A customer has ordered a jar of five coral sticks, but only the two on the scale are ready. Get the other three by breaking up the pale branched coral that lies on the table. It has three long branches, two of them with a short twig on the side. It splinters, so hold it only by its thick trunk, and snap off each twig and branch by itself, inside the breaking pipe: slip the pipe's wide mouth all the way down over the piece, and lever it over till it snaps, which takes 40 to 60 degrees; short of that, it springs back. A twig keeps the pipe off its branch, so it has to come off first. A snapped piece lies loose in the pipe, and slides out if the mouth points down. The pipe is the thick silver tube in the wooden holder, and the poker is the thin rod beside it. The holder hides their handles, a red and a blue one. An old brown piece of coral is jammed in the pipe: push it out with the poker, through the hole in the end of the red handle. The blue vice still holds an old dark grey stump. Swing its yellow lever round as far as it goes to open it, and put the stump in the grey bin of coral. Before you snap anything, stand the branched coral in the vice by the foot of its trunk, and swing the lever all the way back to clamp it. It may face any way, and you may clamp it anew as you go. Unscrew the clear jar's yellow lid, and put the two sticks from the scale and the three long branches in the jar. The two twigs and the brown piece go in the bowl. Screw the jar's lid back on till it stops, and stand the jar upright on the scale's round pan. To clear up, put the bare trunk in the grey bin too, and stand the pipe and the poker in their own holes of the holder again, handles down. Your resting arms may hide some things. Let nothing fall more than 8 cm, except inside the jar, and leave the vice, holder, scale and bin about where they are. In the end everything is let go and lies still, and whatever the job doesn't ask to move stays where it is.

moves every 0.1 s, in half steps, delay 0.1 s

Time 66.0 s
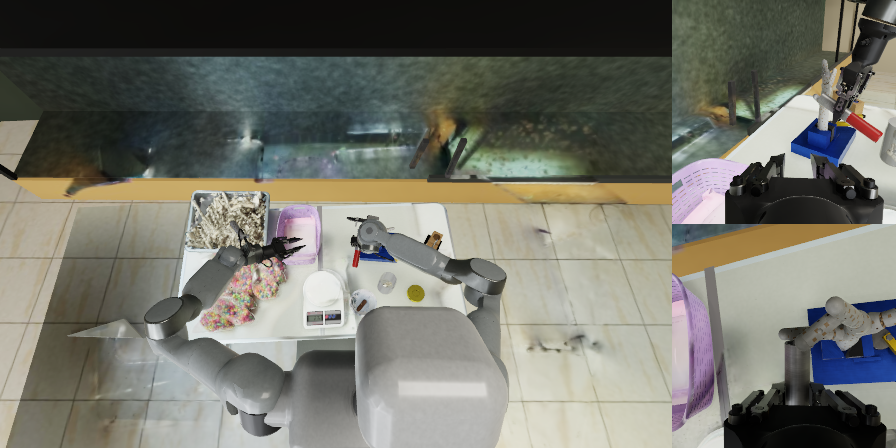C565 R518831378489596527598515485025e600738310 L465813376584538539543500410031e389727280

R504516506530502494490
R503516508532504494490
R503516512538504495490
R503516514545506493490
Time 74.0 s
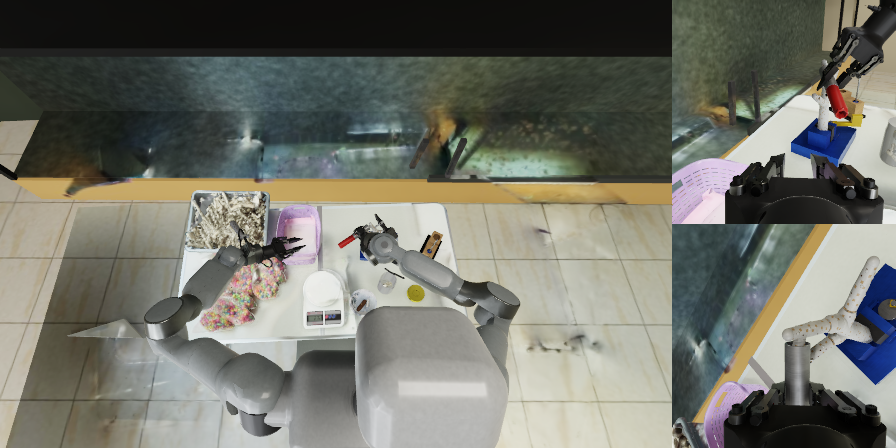C565 R516815386477582552556555438025e609748296 L465813376584538539543500410031e389727280

R519506489489478481490
R519506489489476481490
R519508487487478481490
R521508489489478481490
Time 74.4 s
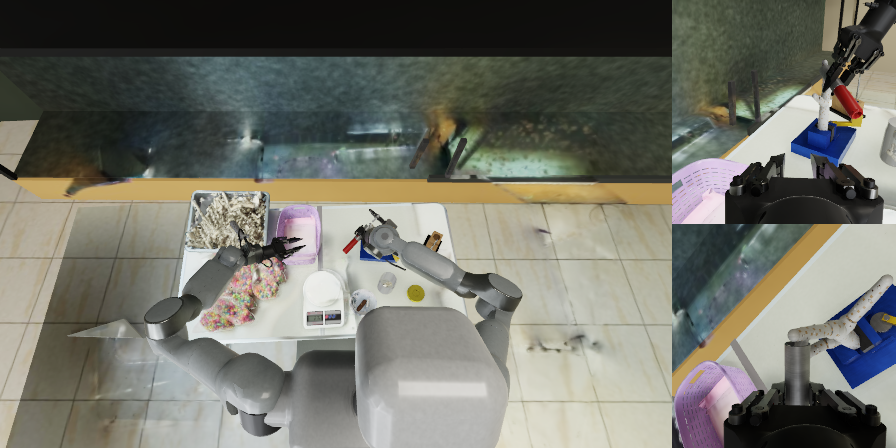C565 R518816383479588542573543446025e609742301 L465813376584538539543500410031e389727280

R521506489489478479490
R523506489489478479490
R520504493491474479490
R516500493491472477490
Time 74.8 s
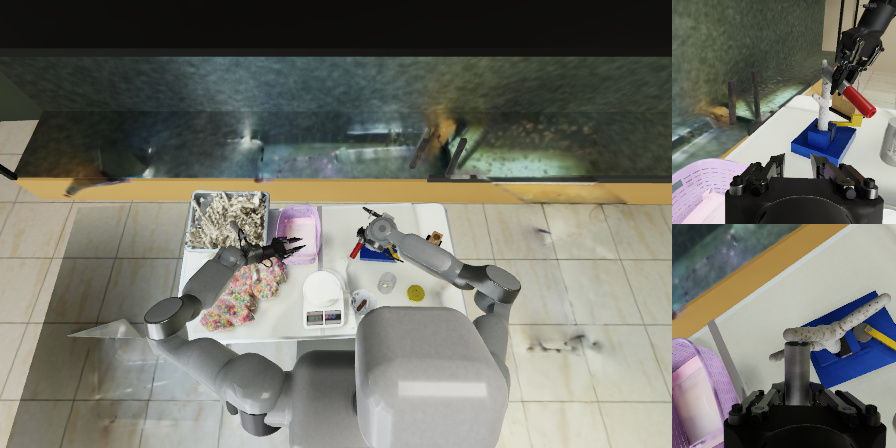C565 R522817380486594532586527458025e607738306 L465813376584538539543500410031e389727280

R520500493492470473490e479456539
R522498495492466469490e475450542
R526494500492464467490
R524494500494464470490
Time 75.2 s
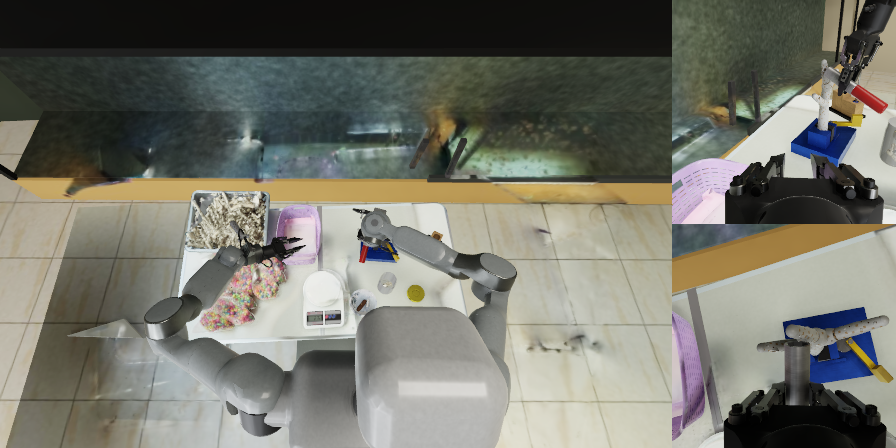C565 R527818378499597523598506479025e603730312 L465813376584538539543500410031e389727280

R524494502496466470490
R524494504498468470490e472440536
R515502487499482484490e490440527
R510504473502494494490
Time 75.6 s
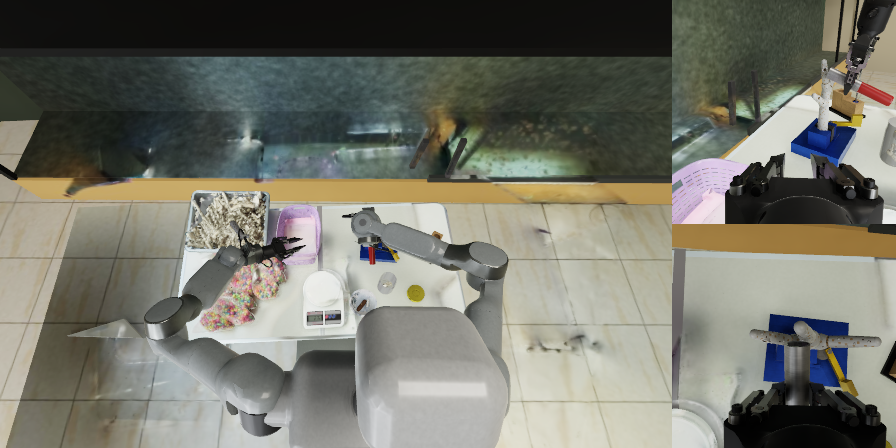C565 R531818377513597521599486501025e598724318 L465813376584538539543500410031e389727280

R506508474
R505506486e506492500
R506502498e502490502
hold
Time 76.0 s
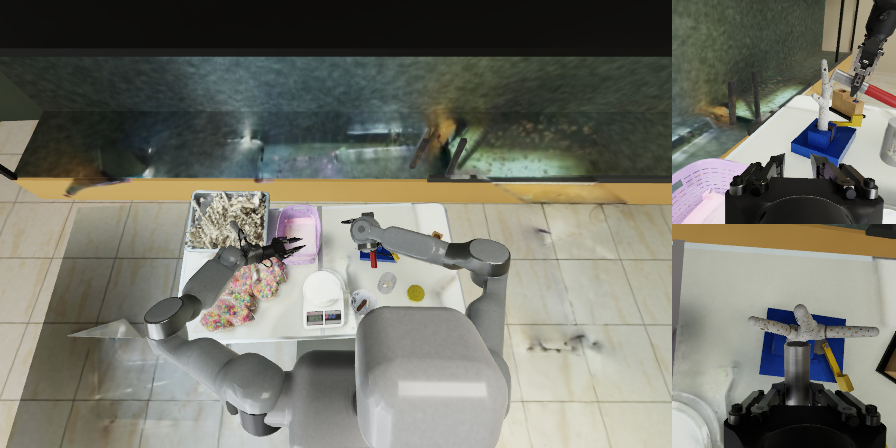C565 R532819373514596522599485503025e599720319 L465813376584538539543500410031e389727280

hold
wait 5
R496496494505494508490
R495494490513488519490
R499492484522478528490
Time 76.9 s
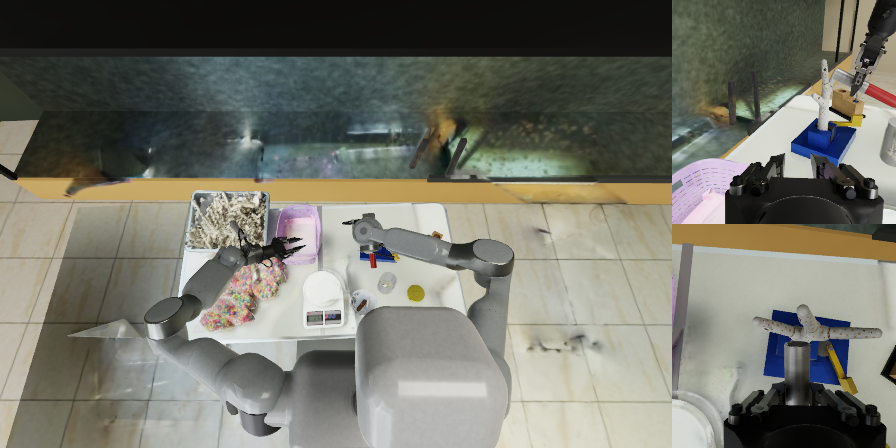C565 R531819373511597524599487504025e600719319 L465813376584538539543500410031e389727280

R501494478528472532490e613488433
R506498472528468532490e609486425
R510500475528464528490
R512504477528462524490
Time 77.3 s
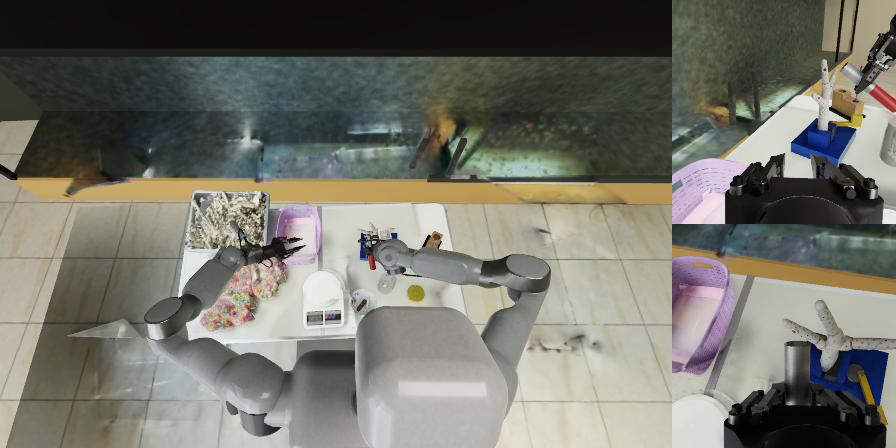C565 R526815371478587544595510529025e621717306 L465813376584538539543500410031e389727280

R509508479527460522490
R509510483525456516490
R509512487525456512490
R509516493525454510490
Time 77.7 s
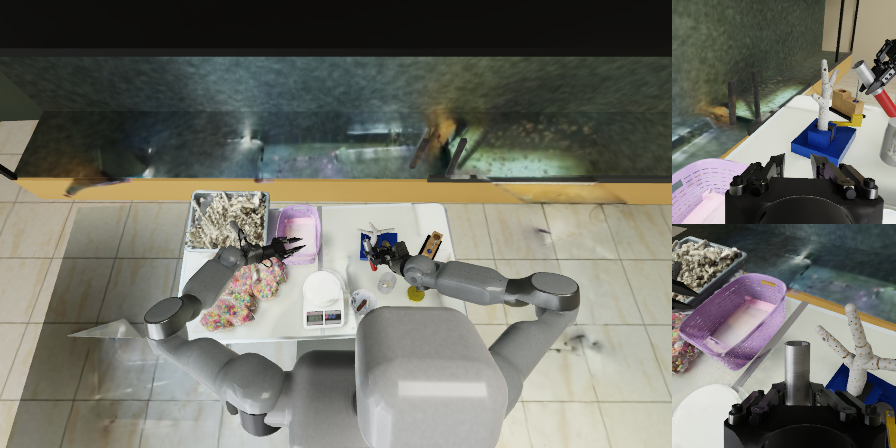C565 R524815367452573548581515557025e633715294 L465813376584538539543500410031e389727280

R508520495524452506490
R508520499524452500490
R502518502526452500490
R496518502526450496490
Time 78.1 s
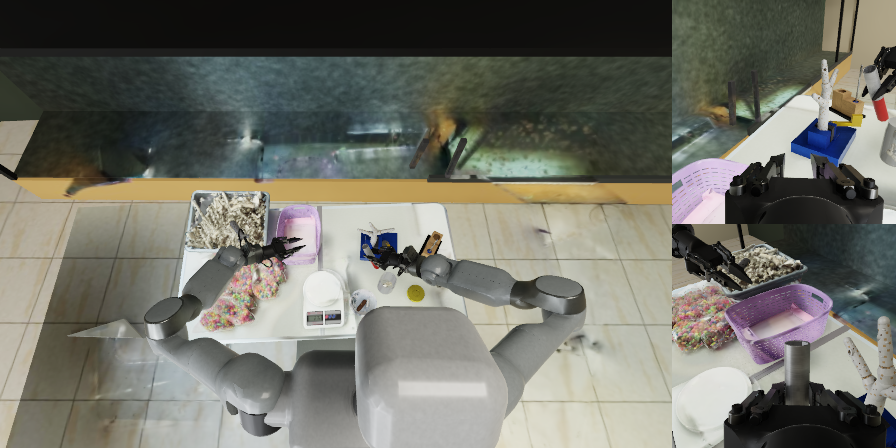C565 R523817364430560538550504587025e635714292 L465813376584538539543500410031e389727280

R496522502525450492490
R492518503525450492490
R490520505527450490490
R490524503527450486490
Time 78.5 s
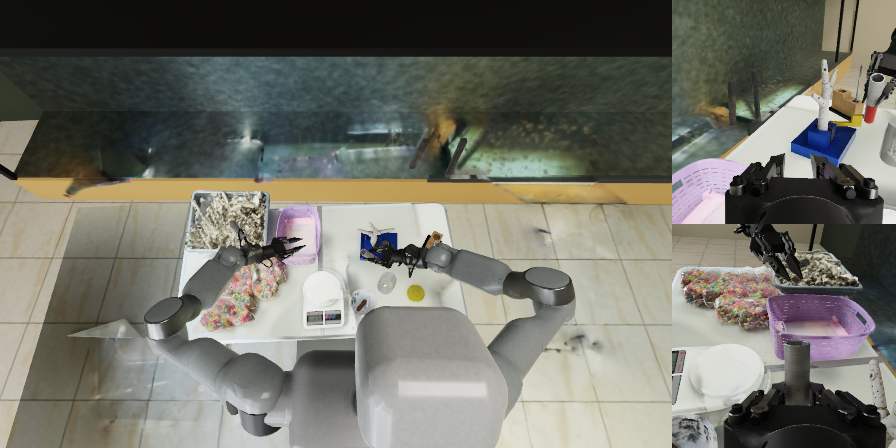C565 R522820363421558520514485598025e631715298 L465813376584538539543500410031e389727280

R488524501525450484490
R486522501527452482490
R486524501527452480490
R486524495527452480490
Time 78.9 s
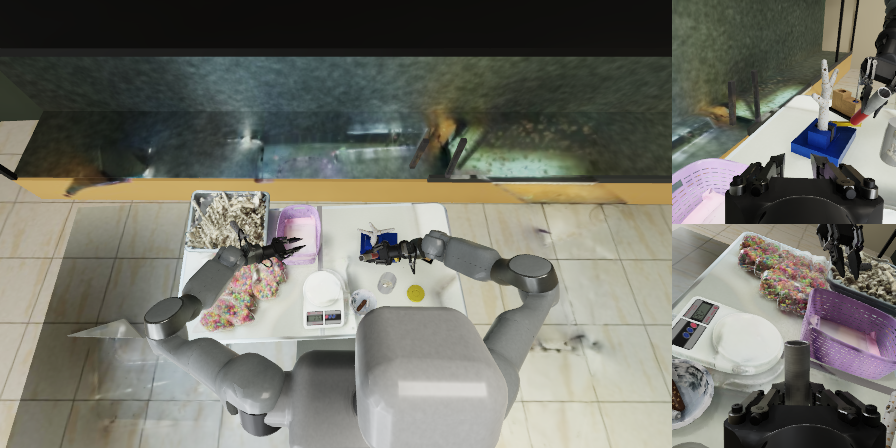C565 R521826361425566504477468592025e623714306 L465813376584538539543500410031e389727280

R486524497528454478490
R484526493530454476490
R483526491530454478490
R483528485530454478490
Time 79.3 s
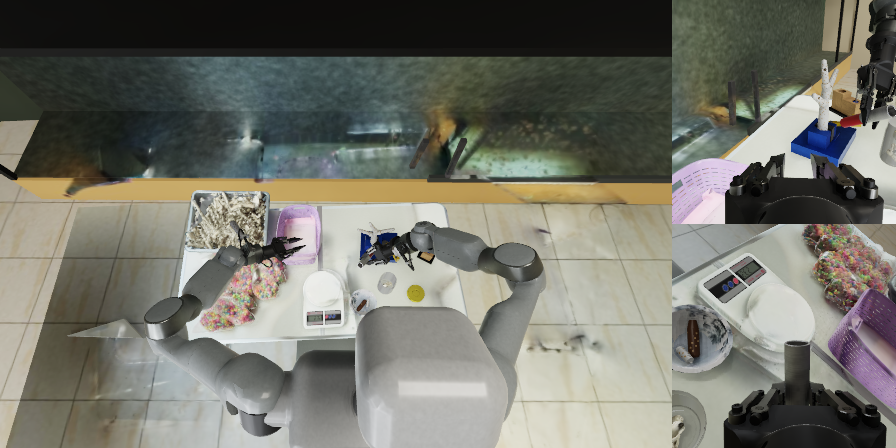C565 R521832360438578495442458570025e615711313 L465813376584538539543500410031e389727280

R483530479530456476490
R484530475530456476490
R482530469530456476490
R484534463532456476490
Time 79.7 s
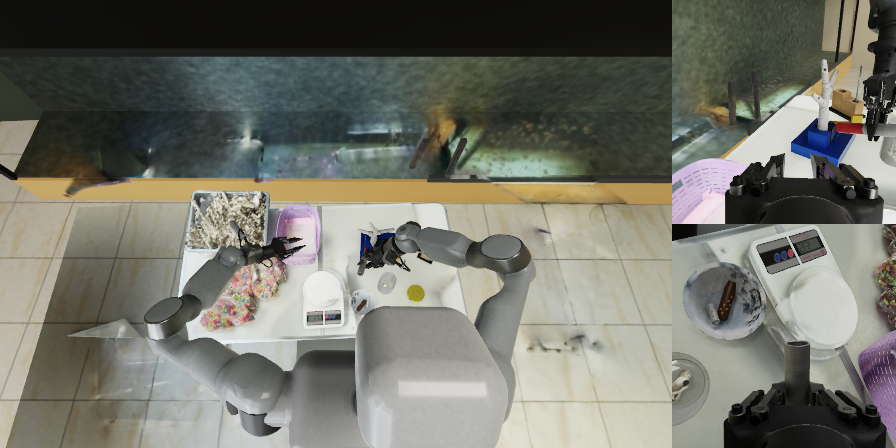C565 R520839357455589497417459539025e607707318 L465813376584538539543500410031e389727280

R485534455532456476490
R488538445532456478490
R488540437532454478490
R492534439533464482490
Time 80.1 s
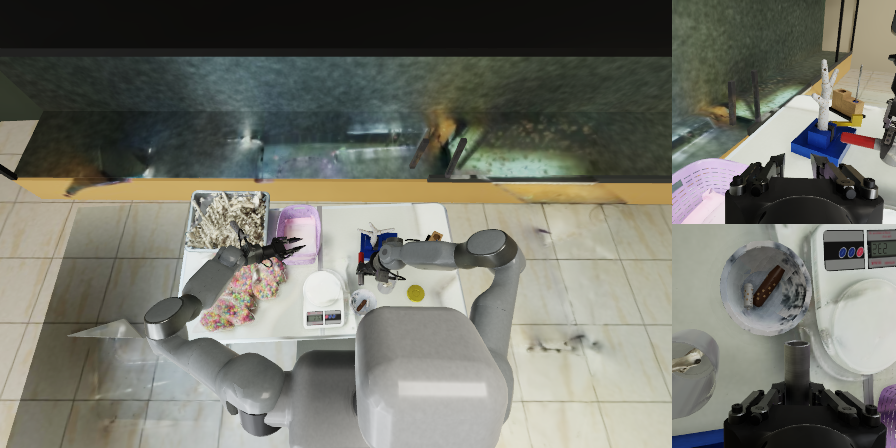C565 R520847350471595509405470502025e600705322 L465813376584538539543500410031e389727280

R492526447537472488490
R495514460538484497490
R494508468538492503490
R498504476538496507490
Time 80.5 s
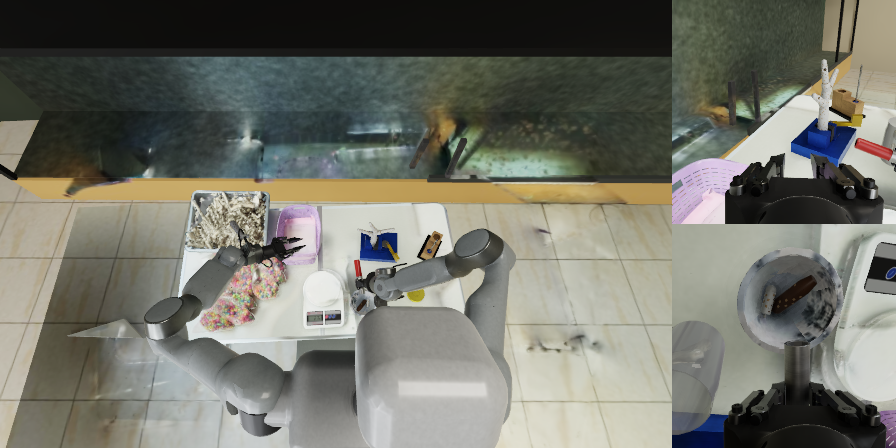C565 R519850345474590534404480481025e595708323 L465813376584538539543500410031e389727280

R498504474538496507490
R498504474536498506490e499570482
R494504472536496506490e541602453
R500508476526500506490
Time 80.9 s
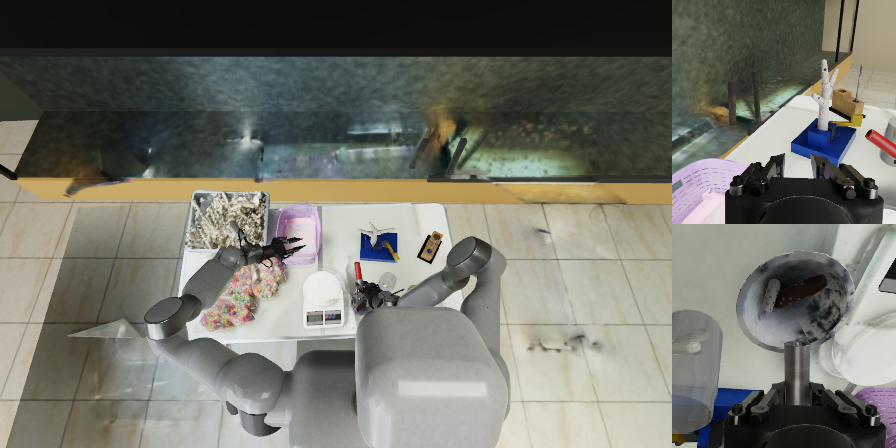C565 R518848344469575559406482472025e594718321 L465813376584538539543500410031e389727280

R511512481518504503490
R504504496510504503490e535546462
R504508496e519522479
R504502502
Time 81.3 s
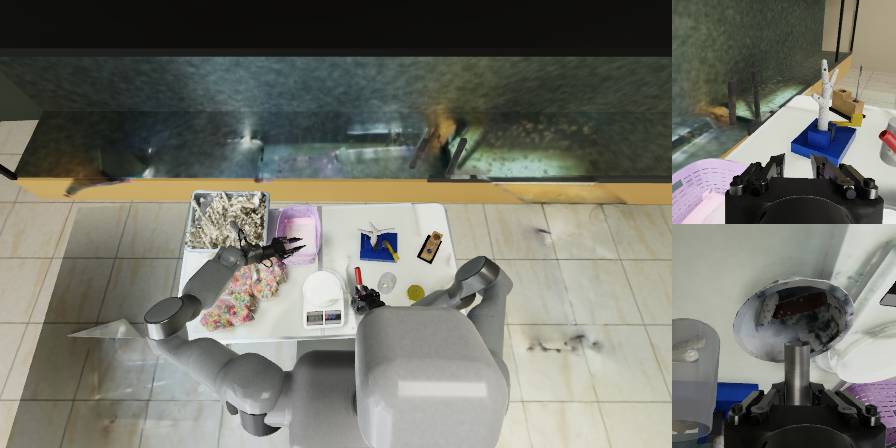C565 R519850341468567567406483471025e602731313 L465813376584538539543500410031e389727280

hold
hold
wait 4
R497488512488500497490
R497476522474500496490
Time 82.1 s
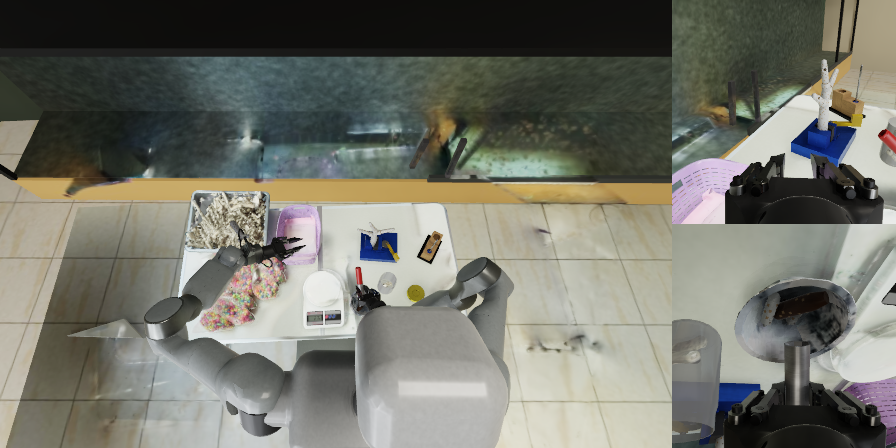C565 R519850340468569565406484472025e604731312 L465813376584538539543500410031e389727280

R511438551485522509490e561466480
R532418566497542518490e573492459
R551424552501550522490
R557420550506552524490
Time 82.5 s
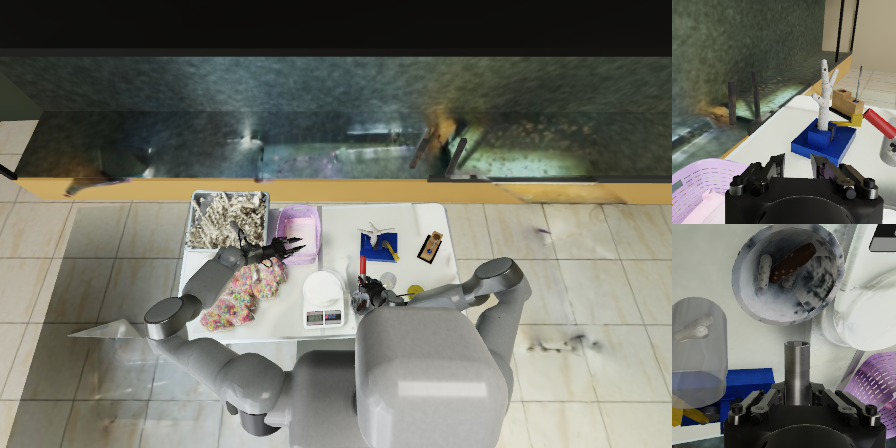C565 R523839350475572565404475491025e613727308 L465813376584538539543500410031e389727280

R561416548508550527490e562516440
R563412550510550529490e575546403
R574412557514550529490
R580416556514548529490
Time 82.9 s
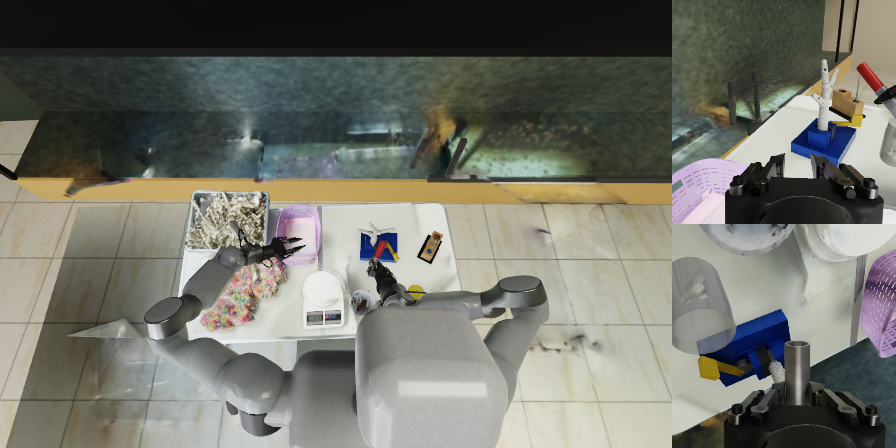C565 R532823360486564575411459518025e624730298 L465813376584538539543500410031e389727280

R584424560516544529490
R586428566520542527490e512580379
R589452574526540524490e484594383
R591474580529538522490
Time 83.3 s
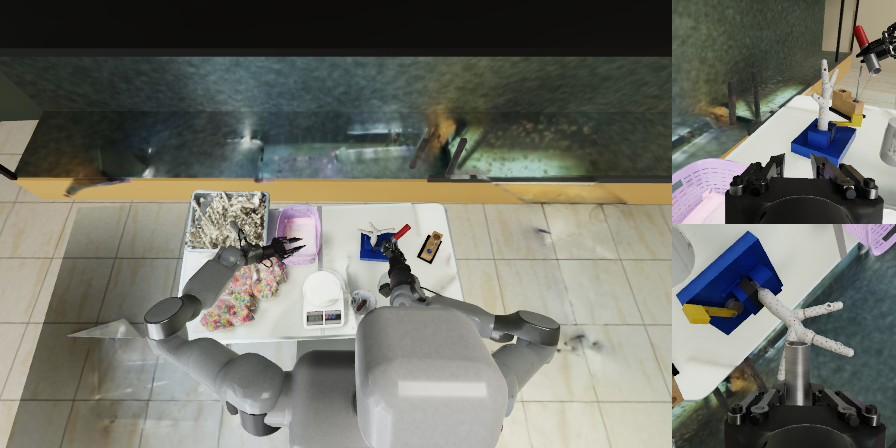C565 R550803377501548588432436535025e630745273 L465813376584538539543500410031e389727280

R579514573527530514490
R565532575526524508490e416592436
R543546551516518505490e423572457
R526542532510512503490
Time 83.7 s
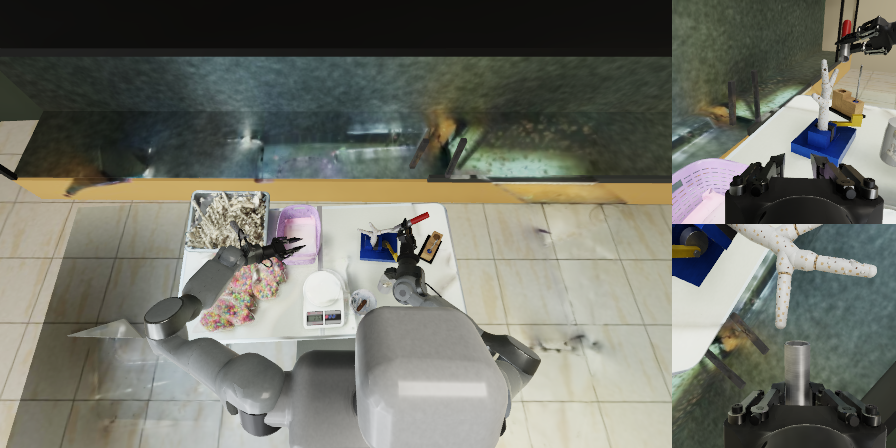C565 R566802393515529594443424533025e620761259 L465813376584538539543500410031e389727280

R507522515506504502490
R500508504e484512493
R496500502e490508493
R494500500
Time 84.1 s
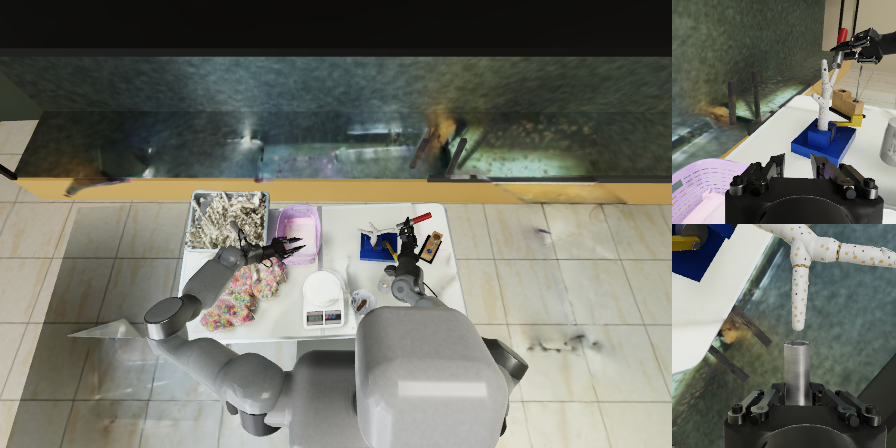C565 R568806396518526595445423532025e614766257 L465813376584538539543500410031e389727280

R496498500
R496498500
R496498502
R494498502
R494498500
R496498500
R496498502
R496498502
R496498502
R484500499
R474504496500500500490
R466512498e455528485
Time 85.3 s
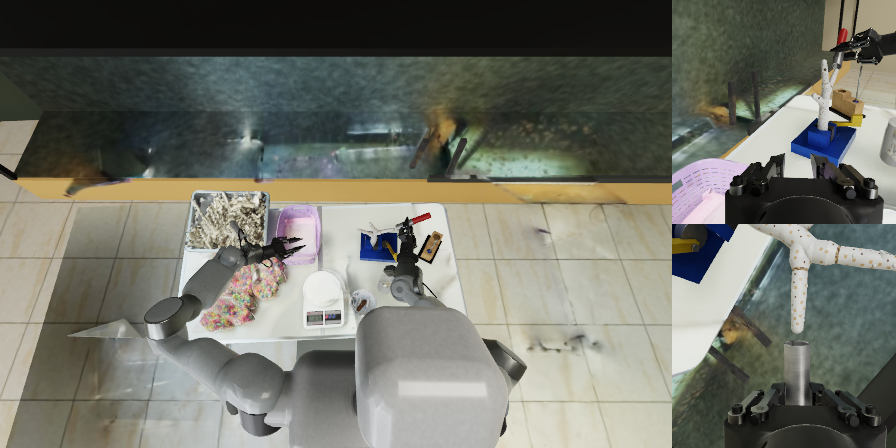C565 R567807396518526595445423532025e612767256 L465813376584538539543500410031e389727280

R464518500e445534478
R464526496
R456528495
R458522499e445526484
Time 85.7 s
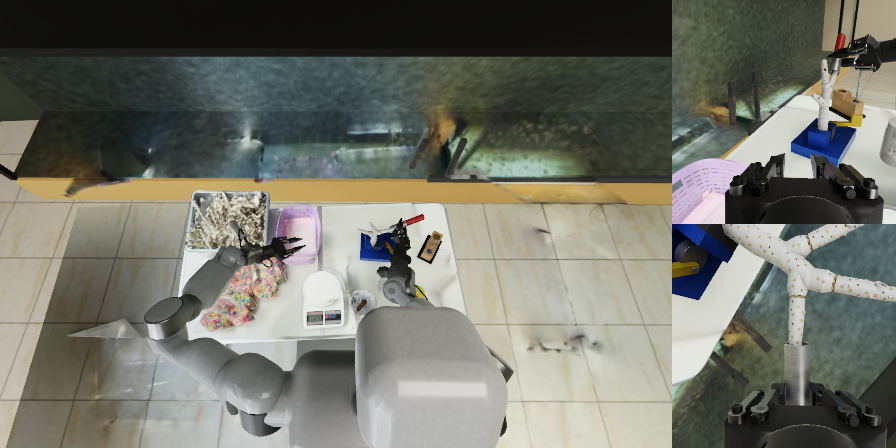C565 R561810396518526595445423532025e604772254 L465813376584538539543500410031e389727280

R460522499e437528480
R460522497
R460520497
R478514503493502510490e455516483
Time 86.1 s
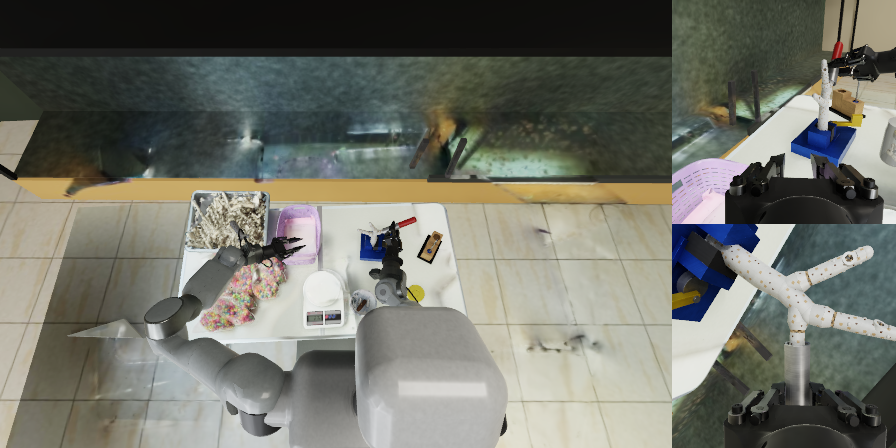C565 R555815396519526595445423532025e595776251 L465813376584538539543500410031e389727280

R488514503489502517490e467512484
R500510502486504525490
R500512502482504525490
R502510502482502525490e496502500
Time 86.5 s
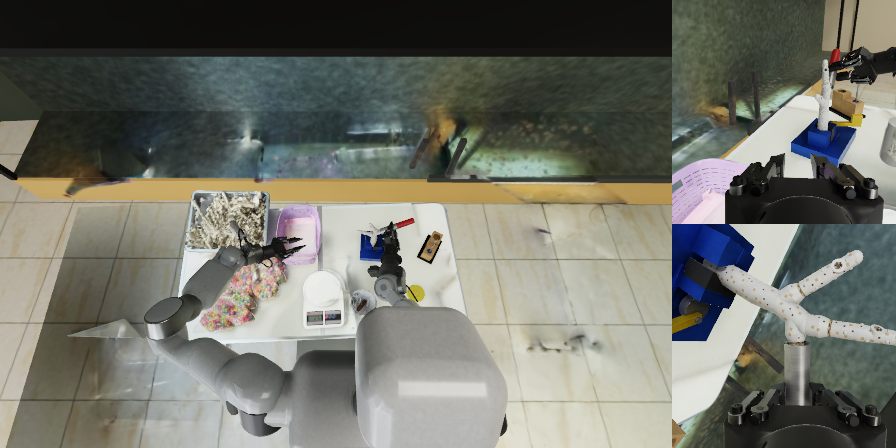C565 R554818396516536592456420540025e591778250 L465813376584538539543500410031e389727280

R500510502482502525490
R500510500482502525490
R498512500482502525490
R498512500482500525490
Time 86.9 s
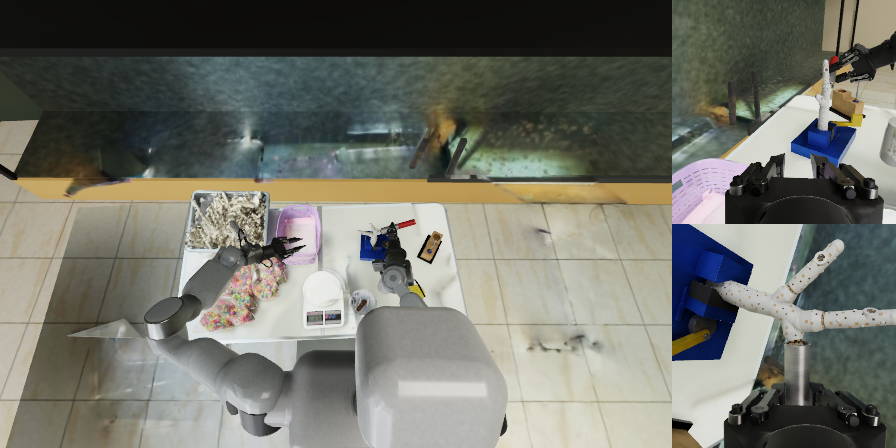C565 R554821397510551586470419551025e591778250 L465813376584538539543500410031e389727280

R498512500480498525490
R496516500478498529490
R496516502476498532490
R496516502474496534490e528486536
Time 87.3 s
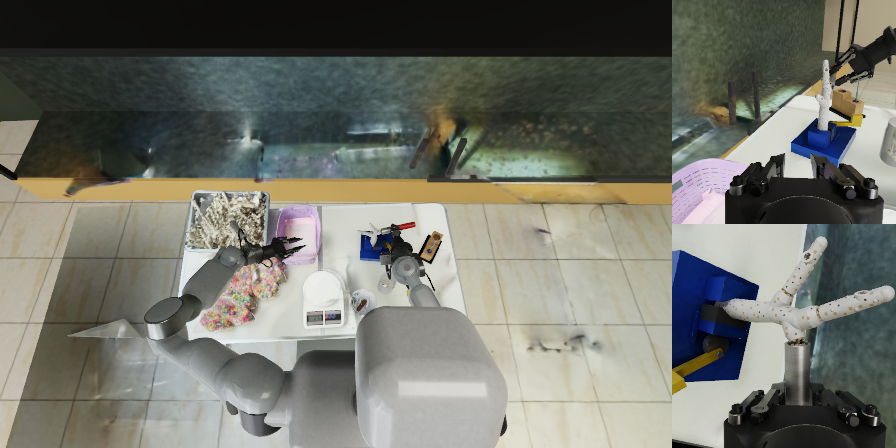C565 R554825396498564576486424564025e592777253 L465813376584538539543500410031e389727280

R494514502474494534490e531482540
R498512504476490528490
R500512506478492529490
R517510509489496517490
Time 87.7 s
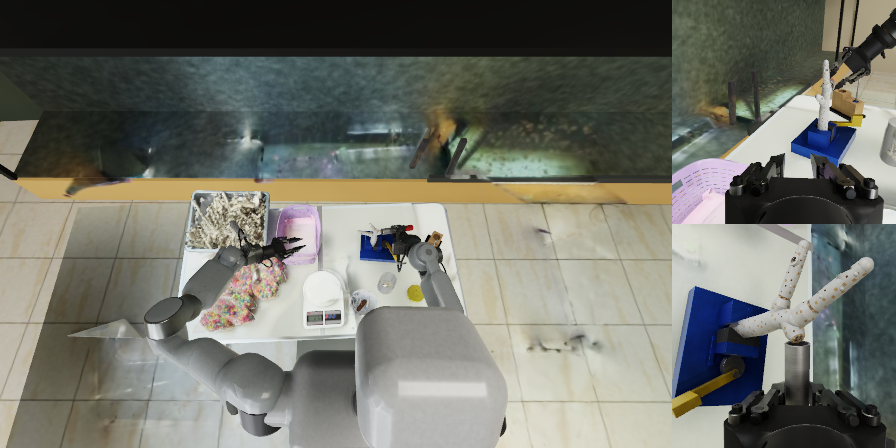C565 R553829395478575562499436577025e596775259 L465813376584538539543500410031e389727280

R535508514
R526506508
R510500505
R498496502
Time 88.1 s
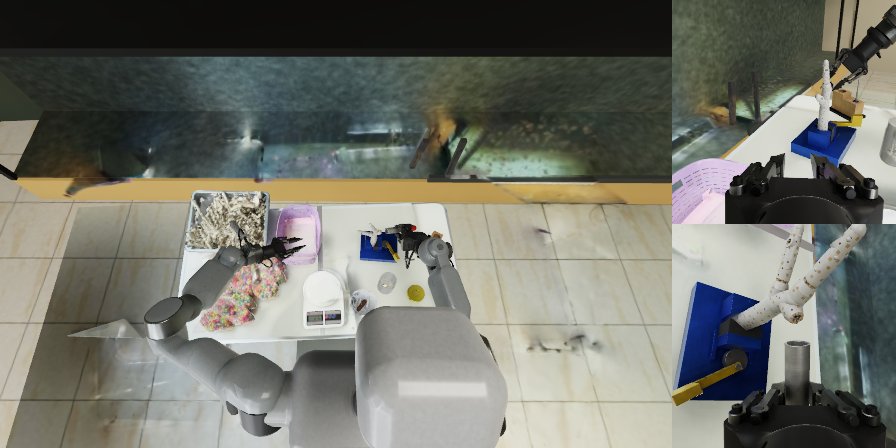C565 R557831397474576560501439579025e597774261 L465813376584538539543500410031e389727280

hold
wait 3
R509488479498488496490
R521480455496476494490
R541474433497462488490
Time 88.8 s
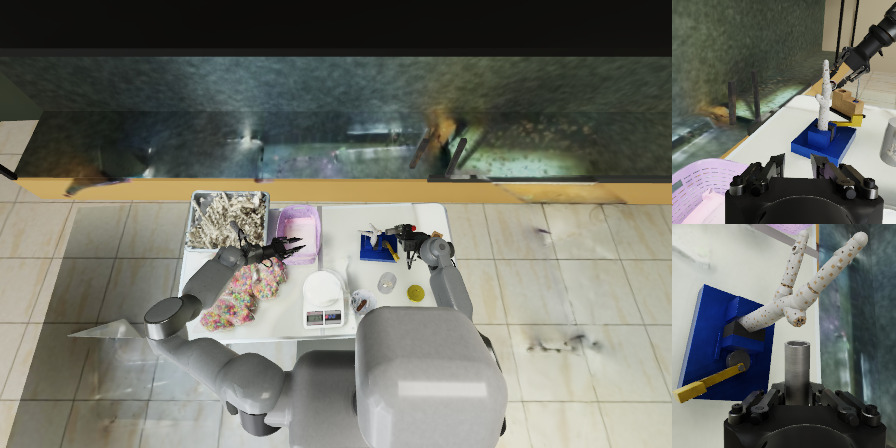C565 R557829394471577557496439579025e601772260 L465813376584538539543500410031e389727280

R550472419495452484490
R545476429495448480490e598440497
R536480442495448478490e587438514
R519492457498448476490
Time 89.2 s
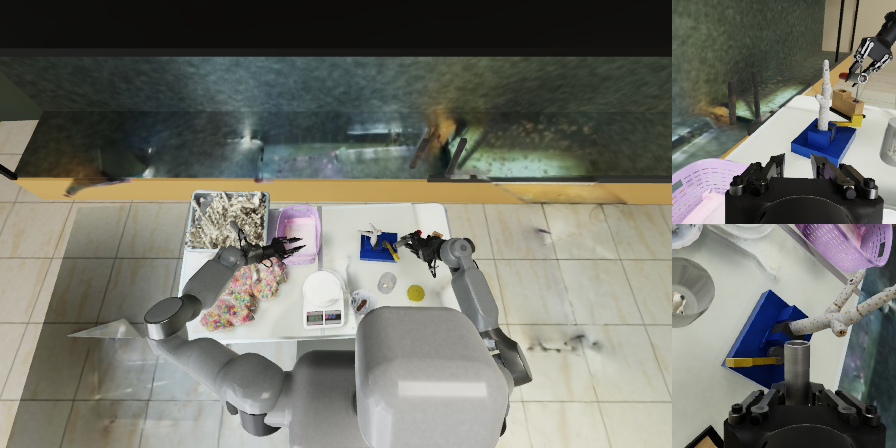C565 R562824378461582542463444574025e616764258 L465813376584538539543500410031e389727280

R504498472500448476490
R481514481502450474490
R471524490504450474490e514466557
R448540472510450477490e520468537
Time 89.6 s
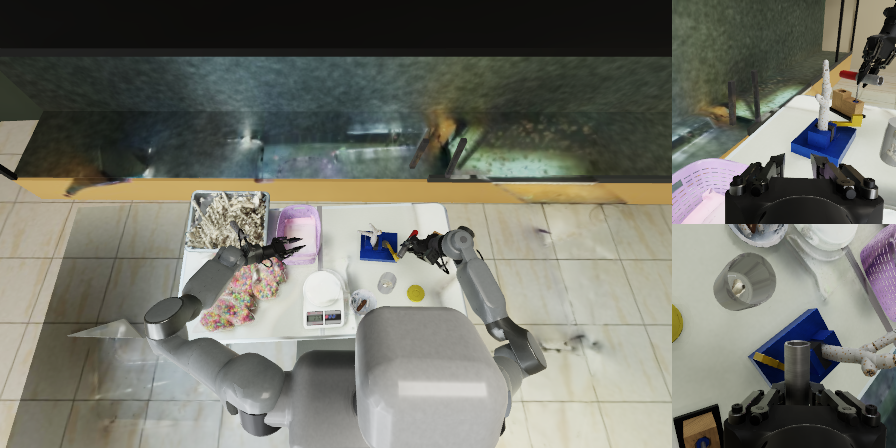C565 R561825372462588528429453552025e622758264 L465813376584538539543500410031e389727280

R447550460518452477490
R454542443527464482490
R464526439535480488490e546474443
R483512449535490488490e552466445
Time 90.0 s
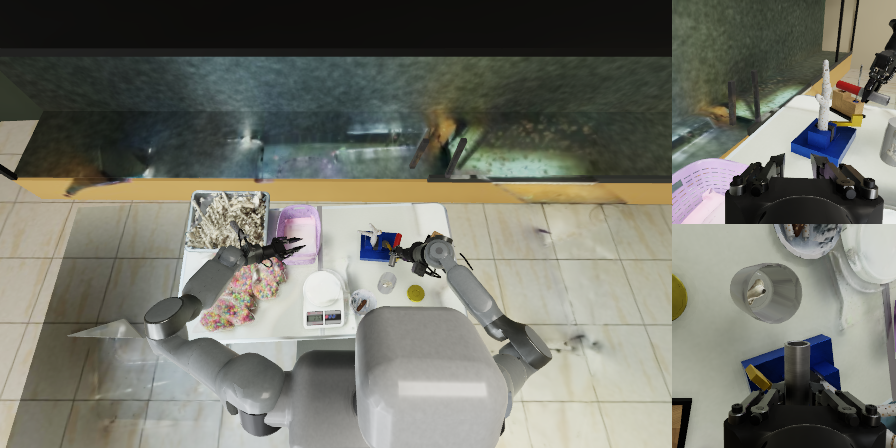C565 R551832367467588534412458523025e626754265 L465813376584538539543500410031e389727280

R502502466535494486490
R501492482537498488490
R497496480537498488490
R493498478537498490490
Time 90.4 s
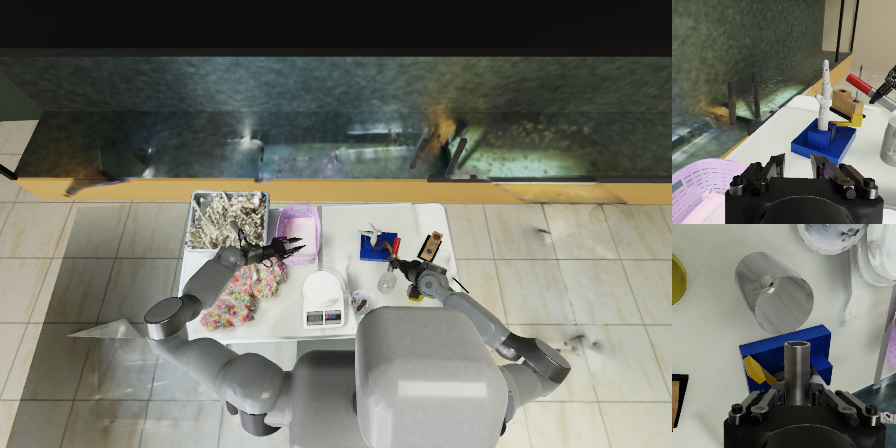C565 R551831364473577558408462509025e633750255 L465813376584538539543500410031e389727280

R494500474537498490490
R494502474535498490490
R492504473533498490490e499504478
R493504480527500492490e497506488
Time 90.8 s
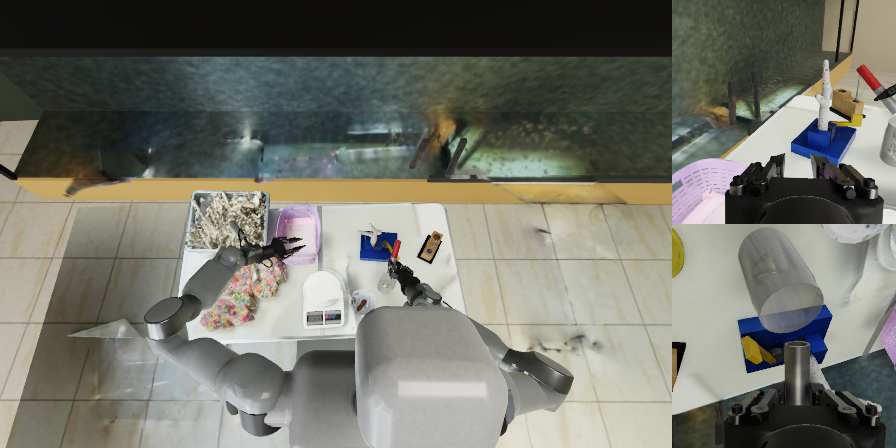C565 R551829362478562576406467499025e634750247 L465813376584538539543500410031e389727280

R493508482518500493490
R497506490508500497490
R498508494
hold
